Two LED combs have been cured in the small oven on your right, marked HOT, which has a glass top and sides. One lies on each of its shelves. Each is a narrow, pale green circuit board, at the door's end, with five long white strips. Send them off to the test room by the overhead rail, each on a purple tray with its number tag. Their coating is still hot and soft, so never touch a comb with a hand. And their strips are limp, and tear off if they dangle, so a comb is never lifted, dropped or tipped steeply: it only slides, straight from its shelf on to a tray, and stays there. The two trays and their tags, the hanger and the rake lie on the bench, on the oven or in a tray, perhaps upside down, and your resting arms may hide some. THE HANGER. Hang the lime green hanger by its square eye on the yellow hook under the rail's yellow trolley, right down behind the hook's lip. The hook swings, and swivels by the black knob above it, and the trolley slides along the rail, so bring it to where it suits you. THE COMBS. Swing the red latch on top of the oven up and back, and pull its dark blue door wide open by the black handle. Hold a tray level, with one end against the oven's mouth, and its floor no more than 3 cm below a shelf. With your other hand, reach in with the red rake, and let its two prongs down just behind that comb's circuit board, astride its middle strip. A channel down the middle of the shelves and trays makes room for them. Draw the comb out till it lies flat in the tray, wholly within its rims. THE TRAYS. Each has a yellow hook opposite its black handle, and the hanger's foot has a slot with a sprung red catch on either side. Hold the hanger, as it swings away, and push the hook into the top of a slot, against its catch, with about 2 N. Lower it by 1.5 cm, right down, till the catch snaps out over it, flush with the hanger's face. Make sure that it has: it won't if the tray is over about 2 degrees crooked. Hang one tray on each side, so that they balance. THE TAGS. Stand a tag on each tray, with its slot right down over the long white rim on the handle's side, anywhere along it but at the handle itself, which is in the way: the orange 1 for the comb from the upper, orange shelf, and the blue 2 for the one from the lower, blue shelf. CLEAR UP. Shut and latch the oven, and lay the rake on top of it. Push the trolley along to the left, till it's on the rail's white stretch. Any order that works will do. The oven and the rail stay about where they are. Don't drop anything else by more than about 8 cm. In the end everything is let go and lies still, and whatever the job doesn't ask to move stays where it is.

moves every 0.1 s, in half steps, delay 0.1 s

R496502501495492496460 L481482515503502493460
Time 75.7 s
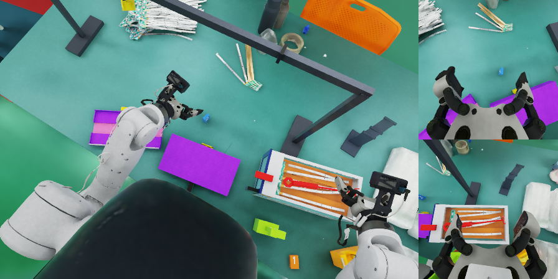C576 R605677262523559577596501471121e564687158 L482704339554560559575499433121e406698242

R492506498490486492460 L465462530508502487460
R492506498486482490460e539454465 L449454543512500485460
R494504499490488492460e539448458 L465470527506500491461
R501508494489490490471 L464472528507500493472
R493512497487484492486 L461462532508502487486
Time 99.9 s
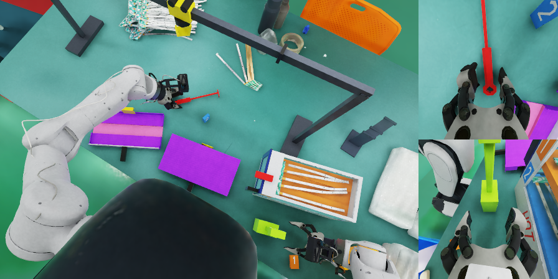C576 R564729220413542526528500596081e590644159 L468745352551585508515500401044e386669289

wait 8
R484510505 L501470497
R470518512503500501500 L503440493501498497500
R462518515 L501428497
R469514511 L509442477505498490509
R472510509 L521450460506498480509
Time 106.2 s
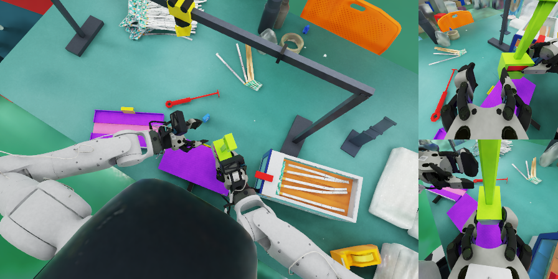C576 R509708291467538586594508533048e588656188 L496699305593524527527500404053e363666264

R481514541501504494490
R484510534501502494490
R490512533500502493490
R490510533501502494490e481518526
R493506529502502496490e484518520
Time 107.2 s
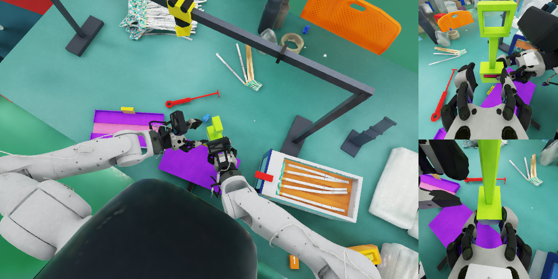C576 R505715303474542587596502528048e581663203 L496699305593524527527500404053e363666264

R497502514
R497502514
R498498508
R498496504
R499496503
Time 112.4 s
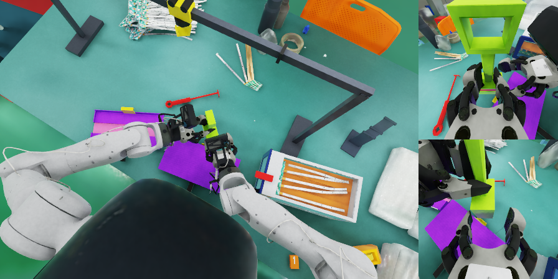C576 R504715305475542587596500528076e581662203 L500699314594524525525505403020e369671268

R518476447496498498500 L441490548511504502490
R524466439497496495500 L442492550511504502490
R524472456493490490473 L446486549511504502490
R525478472490486488473e525460472 L450478552510504501490
R527478483488486486483e521460477 L453472552509506499490
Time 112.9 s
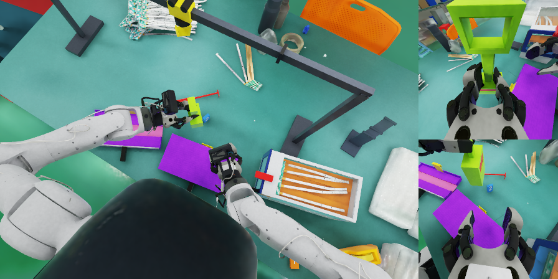C576 R509710293471550582594497535053e587655197 L487694325595522523520514403020e362659271

R526478485488486486500 L461466554508504497490e493478507
R523478487488484486500 L471456555507504496490e498488508
R522482490488486486500 L475450552506504494490
R524482489488486486500 L478450557502500496490
R521482489488484486500 L482450560496496498490
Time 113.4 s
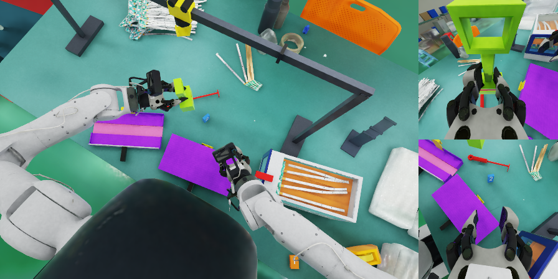C576 R514707289467563570587491548050e590645193 L480684337597517519516517403020e361653275

R523482487490484488500 L483450559493496500490
R521482489488486486500 L483450559492494503490
R525484491488486486500 L484448560491492504490
R521480491490484488500 L486448559488494503490
R525482491488486486500 L486448559488492503490
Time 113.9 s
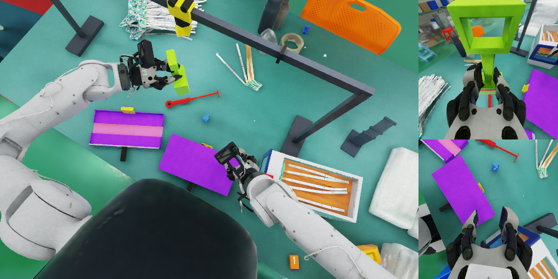C576 R519705284466575556578488562050e592637193 L477672351596520521520507402020e362649280

R525482491490486485500 L486450562488492503490
R521482491490484485500 L486450559488492503490
R525480486485482484500 L492468539494494502490
R528478484482478480500e498478511 L497486514
R532474486484476479500e495480515
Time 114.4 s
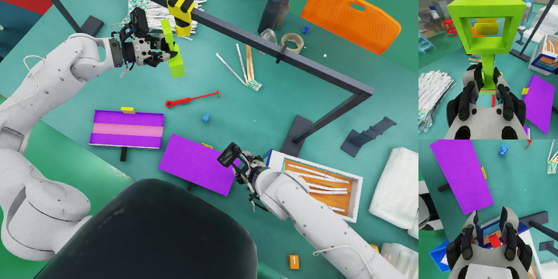C576 R525702279470587539564488576050e592631194 L475663361594524524525501403020e365647284

R528476484482476480500 L497502502
R529476486482478480500
R529476486482478480500
R526478485484478482500
R523482487486482483500
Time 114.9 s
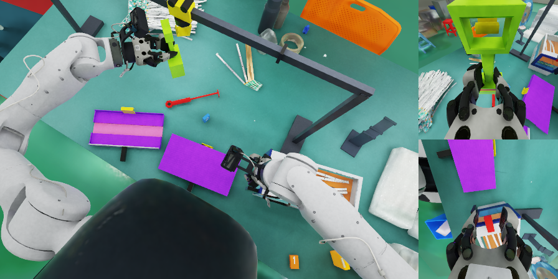C576 R533697273480596517545493589050e590625198 L474663361594524524525500403020e365647284

R518486491488486486500
R508492497493492493500
R508494497497494495500
R507494493494492494500
R507492493493492493500e490470511
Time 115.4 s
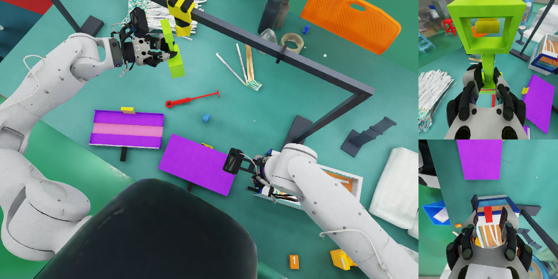C576 R536695271486599509537497593050e588621202 L474663361594524524525500403020e365647284

R507492496496492493500e489466512
R509492496496492493500
R509492496494492494500
R508494497497494495500
R502498499e493478504
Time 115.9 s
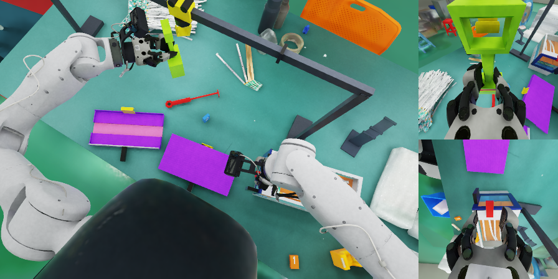C576 R538694270491600503531500595050e587616203 L474663361594524524525500403020e365647284

Re493480504
hold
hold
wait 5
R503522501 L508508502
R504544502 L514516503
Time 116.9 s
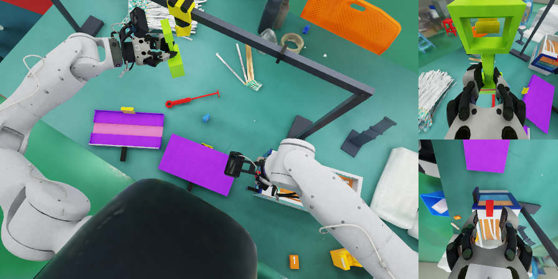C576 R538695270492600504530499595050e586615204 L474663361594525525525501403020e366648284

R506558498 L521516503
R506558498 L525510505
R503536498497502499460 L528502506
R501514497497502499460 L528498506
R501502502500500500462 L528496506
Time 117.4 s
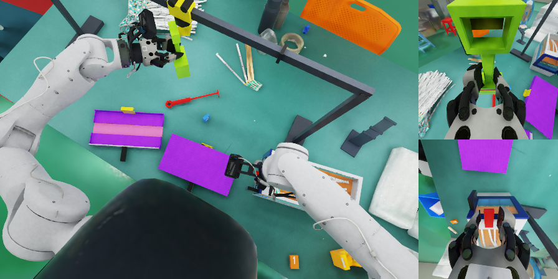C576 R539705270492600503531500595022e587619205 L480666362594525524525500403020e370653286

R501502502500500500478 L529498507
R501502502500500500478 L530498506
R501502502500500500478 L529498505
L518506502
L507514500
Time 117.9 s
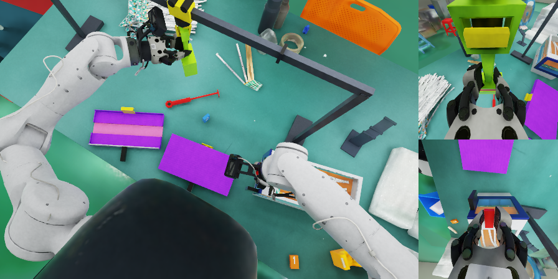C576 R539705270492600503530500595022e587619205 L485666364594524525525500403020e374657289

L502520499
L502520496
R504486502505502516490 L502514496
R506472501510502529490 L502506496
R513462498512502537490 L503502498
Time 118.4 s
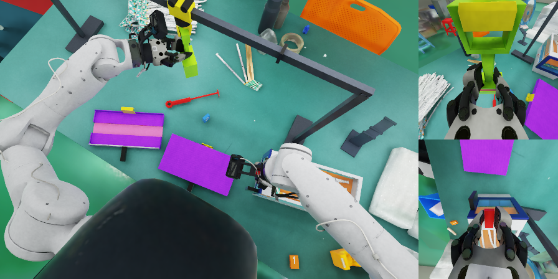C576 R539703269481598505530501595022e588621200 L485669364594524525525500403020e374658288

R519460497514502536490 L503502498
R524466496512504537490 L503502498
R527472494511504536490 L503502498
R533478493511504536490
R538482492511502536490
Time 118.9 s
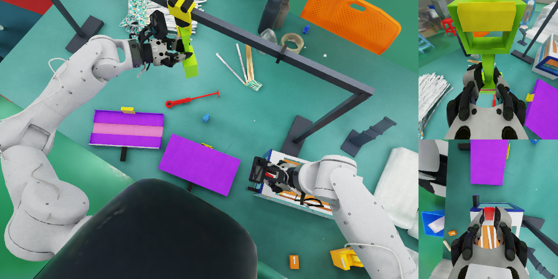C576 R543695268451586515530500596022e593623185 L485669364594524525525500403020e375658288

R538490492512502533490
R539494491508504523490
R539496491506502517490e485428510
R532498494503502508490e489456509
R524504496501502504490
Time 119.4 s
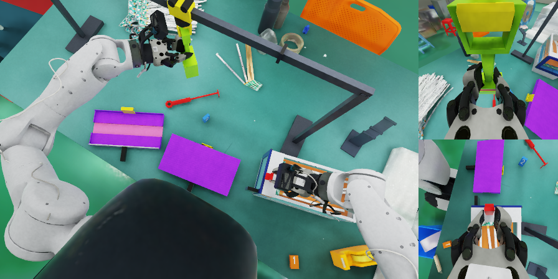C576 R548693266432570522531500595022e592615181 L485669364594524525525500403020e375658288

R519506497503500508490
R521506496504502509490
R521508496503502508490
R521508496504502509490e500500507
R521508496502502511490e499498510
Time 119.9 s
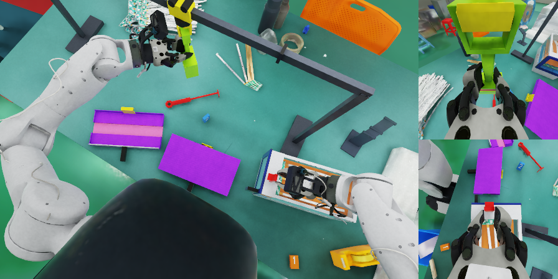C576 R551693266425562524530499595022e591614182 L485669364594524525525500403020e375658288

R518508498499500503524
R512506500499500498524
R506504501501502497520
hold
hold
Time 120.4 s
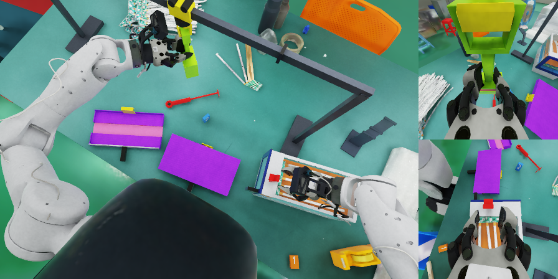C576 R553694265425561525531500595044e591613183 L485669364594524525525500403020e374658288

hold
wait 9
R497470499498500497500 L498500501500492500490
R494440499497500495500 L497500502500482500490
R494424502500498493500e464408511 L494500502500478500490
R485436495496498479500 L492500503500474500490
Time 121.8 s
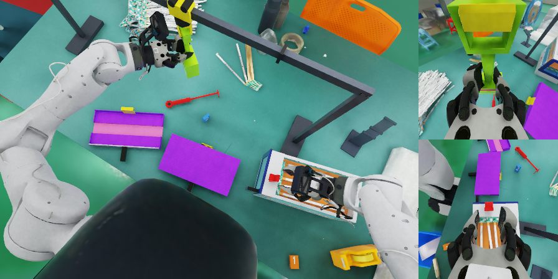C576 R552685265426563525532500595044e587604183 L485669364591524534535500406020e373658286

R478448493490498466500 L491500504500470500490
R470468491488496463500 L491500504500470500490
R472490490488496460500e411398539 L492500503500470500490
R470510486487496461500e402408547 L492500503500468500490
R472518487487496461500 L494500502500468500490
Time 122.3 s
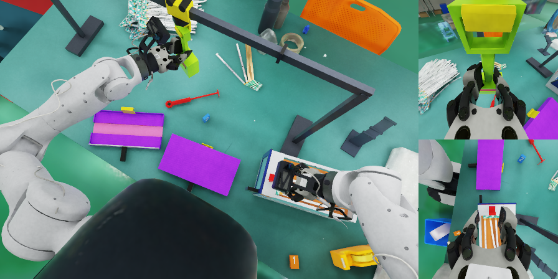C576 R545679264448584518532500595044e570581189 L483669366577524559560500420020e370659283

R472524487487498461500 L496500501500470500490
R472526487487498461500 L496500501500470500490
R470532486485496462500 L496500501500468500490
R470536486486496464500 L496500501500468500490e531534504
R470548486488496463500 L497500499499470498490
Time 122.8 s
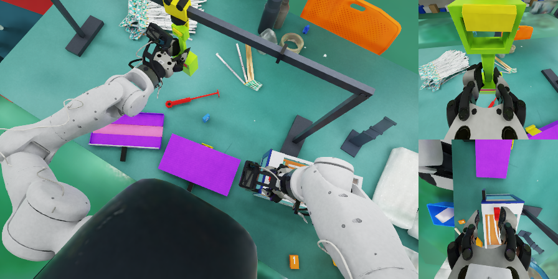C576 R539686262478597508532500595044e546570202 L481669367556524579581501442020e374664283

R470556486488496463500 L498500501499470498490
R472566487486496468500 L498500501500472500490
R479572490488496474500e472530564 L500498500500476500490
R483568489490496480500e504534554 L500498500499480498490e539532501
R483566492495498492500 L499498503499478498490e549538502
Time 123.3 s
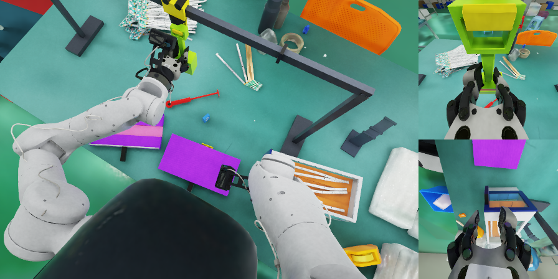C576 R534701260504600499531500595044e532573216 L480669368536525590593501463020e385671286

R490570495497498495500 L495498503501470497490
R497572492e546550549 L495498503502468499490
R500570493e563554542 L498498504500470500490
R497542492498502504460 L498498504498468497490e598564467
R498516494497500502460 L495498503499466496490e598552467
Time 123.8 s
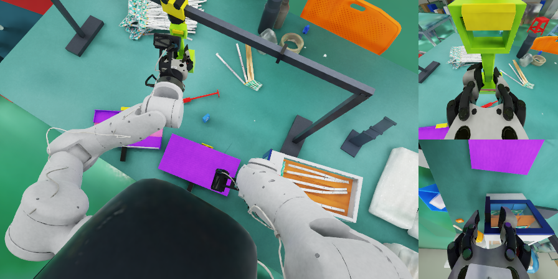C576 R533716259506600498531500595031e538581225 L478669368510525596599501490020e401681284

R498502501500500500469 L500498500501474497490
R501500502499500498488e522506497 L506498498501480497490
R501500502499500498488e522506497 L504498499501490497536e543518479
R501500502501500502488 L504498499499498498536e524514482
L496502501500498500530
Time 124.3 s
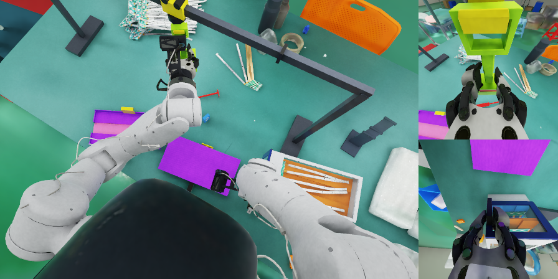C576 R533716259506600497531501595013e541583226 L479668368496524597600500504045e416688279

L497504499500498500510
L498504501
L498504501
hold
hold
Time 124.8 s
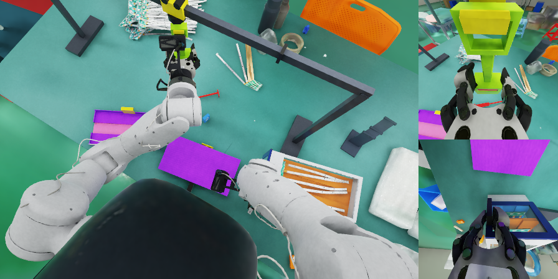C576 R533716259506600498531501595013e542583226 L478669368496524597600500505054e416689278

hold
hold
R484500515500516500490
R468500528500532500490
R468500531502532499490 L500494471e522524457
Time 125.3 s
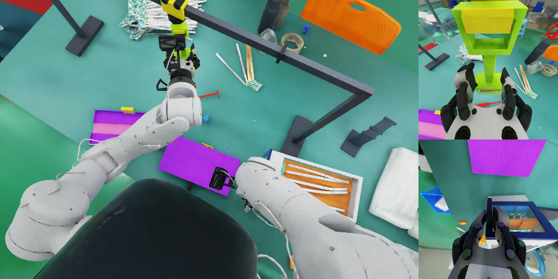C576 R530716261505600496541501591013e542584227 L478669368496524597600499505054e417690276

R475500528502526499490e515518512 L502486441500502500500e533536433
R480500528503524501490e524522511 L507490424
R487500520501516502490 L503494453
R484500527501522502490 L487516465493516504492e478518448
R476500537503532501490 L464532464488528510492e437520436
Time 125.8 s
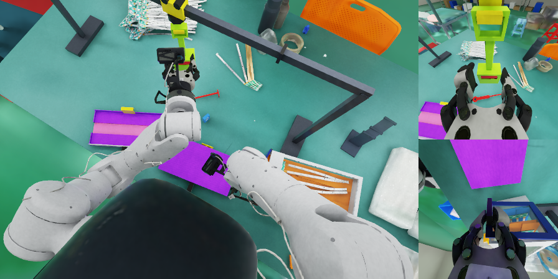C576 R524716266503600496559502581013e543588230 L478667356500525597600502499052e416694266

R476502547503538501490e512530518 L445546471487532509494
R477502549502538499490e519536518 L444544487489532512500
R481502551503540501490 L441546493490532514500e390480467
R484502553503538501490 L443544494490532514500e400476460
R489502553504538499490 L441548493487530513500
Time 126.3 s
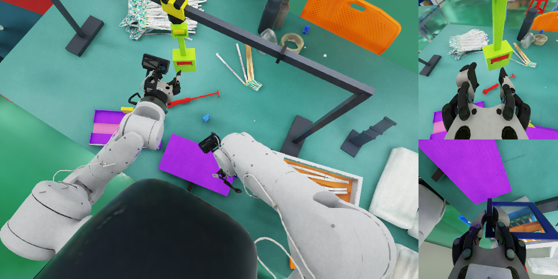C576 R517716277501600496583502555013e544595235 L466679351527538589594509468046e394692255

R493502555503538498490e511536517 L441546493489530512500
R497502554502538499490e515542516 L441546493489530512500
R498502556503540501490 L439548494488530515500
R504502557504540499490 L440548496488530515500
R508502557503538498490 L440548496487530513500
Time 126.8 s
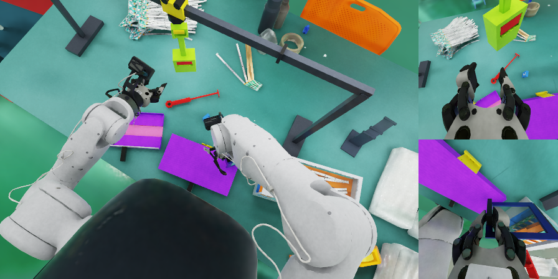C576 R514716290499600498597501524013e545604239 L454691349547551572579514440046e375683247

R513502556503538498490e509542513 L440550496487532513500
R514502555503538498490e512544514 L441548498489532512500
R517502556503540501490 L441548498489530512500
R520502556504540499490 L443548497487530513500
R515502533503522498523 L445548496487532513500
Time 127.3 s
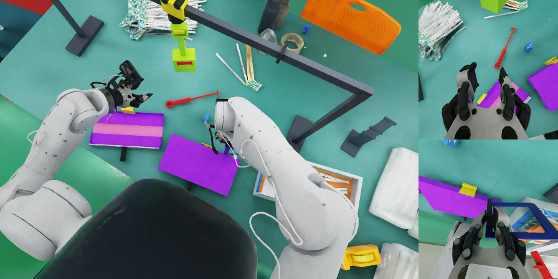C576 R516716303499600499599501489013e545612242 L441704347560564549555513417046e365674248

R510502512502506499523 L445548496489532512500
R504502502500500500518e512512500 L445548496487530513500
Re512512500 L446548494487530513500
R493502500 L446548494487532513500
R496500501 L447548496486532512500e482438560
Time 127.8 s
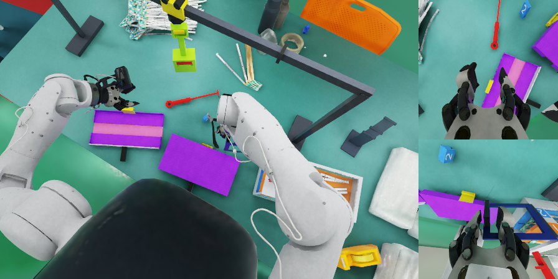C576 R518717305500600500599500486034e545615243 L428716344563574522526507404046e359662257

L453542497488530510500e472398573
L455540493490526514500
L459538488492522513500
L476524492494512506500e501432545
L480520494494510506500e506450539
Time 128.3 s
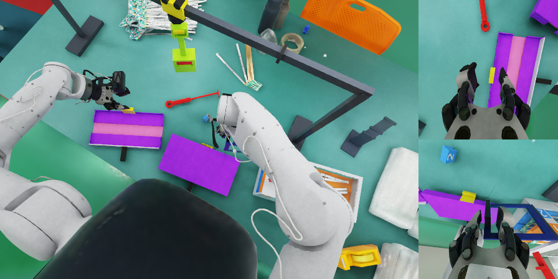C576 R517716305500600500599500486034e546615243 L419724344561579505506502400046e357645272

Re509510499 L480520491494512506500
Re511512498 L481516496494512506500
L487510499496508505500e512472530
L488508500498508504500
L490508499499506503500
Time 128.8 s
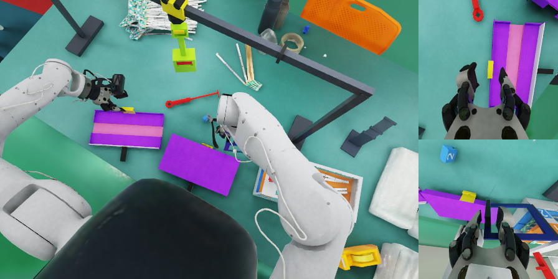C576 R517717305499600500599501486034e547616242 L415728342558581497498498400046e359637279

L490508499498506501500
L493506500497506502500e510486520
L491506501498506504500
L497498502
hold
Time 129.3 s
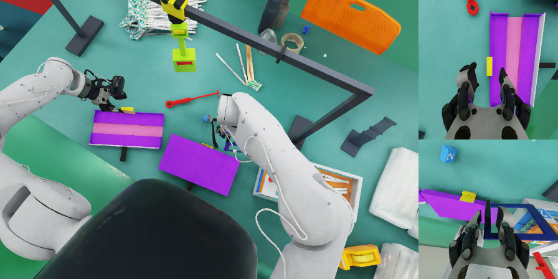C576 R517717305500600500599500486034e547616242 L414729342556582493493496400046e360635282

hold
hold
hold
R499454503
R501408504
R506406491509488499500
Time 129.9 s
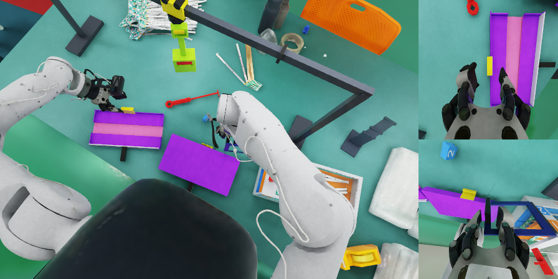C576 R517709305499600499599500486034e549612240 L413729342556582493493496400046e361635282

R512434464513476498500
R514468438513468501500e571458444
R516486432516466502500e578474440
R508496454509482503500
R508498454508480502500
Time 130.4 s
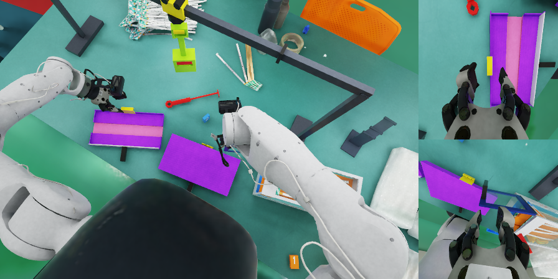C576 R520701293498600509600501509034e560602230 L413729342556582493493496400046e361635282

R512500445513470501500
R510502453507480500500
R507530481503492501500
R504558499504494499500
R503552493e514536510
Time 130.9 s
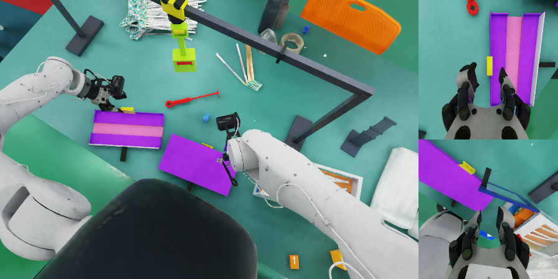C576 R522706286496599517597499524034e566601224 L413729342556582493493496400046e361635282

R500522522502492503500e505530511
R498504556508488505500
R508502574511486502500
R508502571511484502500
R519502569512484504500
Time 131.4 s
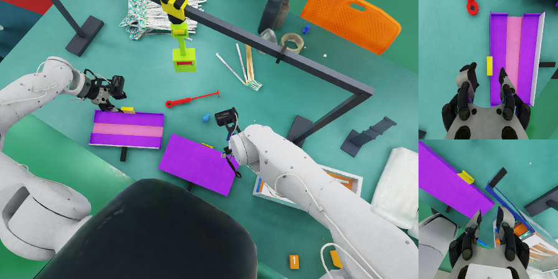C576 R522709298492597522594500535034e566607228 L413729342556582493493496400046e361635282

R522502560510484505500e507530507
R521502539507490503500e509526503
R517502530505494504500
R517500530505492504500
R520500530506494501500
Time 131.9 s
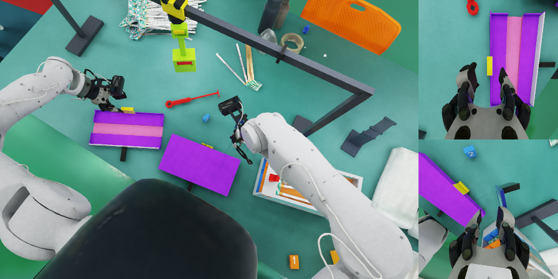C576 R526709308485595527589501546034e567612229 L413729342556582493493496400046e361635282

R517502522504496499500
R511502517504496502500
R509500513504496502500
R512500511503496501500
R512500511503496501500
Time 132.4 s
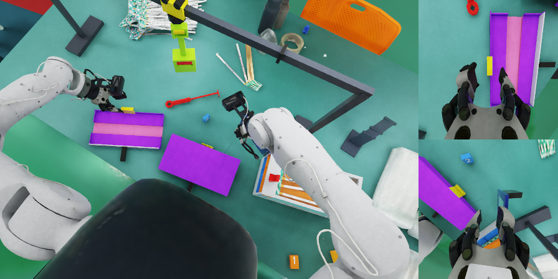C576 R529709312483594529587500550034e567613230 L413729342556582493493496400046e361635282

R512502511
R512502511503498501500
R508502509
R506500506
R504500502
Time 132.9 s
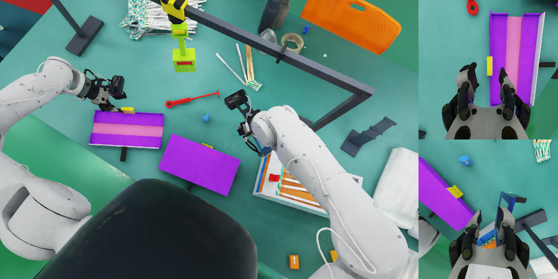C576 R531709314482594530586500551034e568614230 L413729342556582493493496400046e361635282

Re506508498
Re506508498
hold
hold
hold
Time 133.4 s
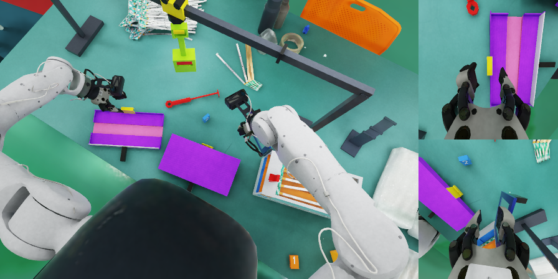C576 R531709314482594530586500551034e569613228 L413729342556582493493496400046e361635282

R483466473
R467432445496502498500
R482434435495502496524
R512454437495506492524
R528470434492510491515
R518478455494506494500e521490470
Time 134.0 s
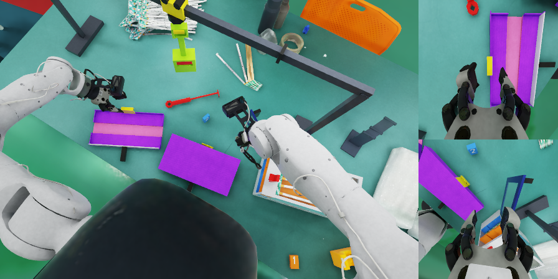C576 R530698299489596526589498546058e572605221 L413729342556582493493496400046e361635282

R519478456494506494500e521494470
R522476445491508494500
R526470438490508492500
R519478456496506493500
R520480454496506493500
